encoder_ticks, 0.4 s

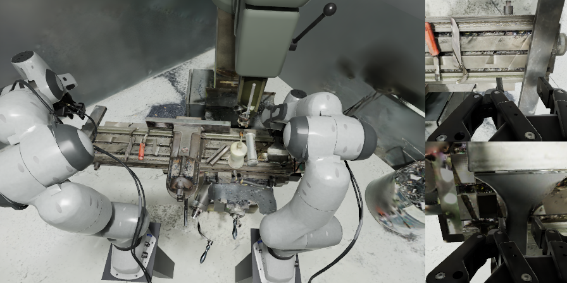R joints 5 16 -10 -132 5 147 -4, 529 -353 76, 0 1 -100, 6 100 1, 36. L joints -1 -7 35 -125 1 123 36, 445 595 286, 9 -1 -100, 3 100 -1, 46. Camera -187 -17 1118, 54 1 -84, 5 -100 2
2101,2228,1938,550,2104,3720,2000,36,2035,1966,2444,622,2057,3445,2453,46

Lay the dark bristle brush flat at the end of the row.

2094,2040,1951,443,2251,3623,2037,0,2005,1880,2487,550,1896,3422,2680,59
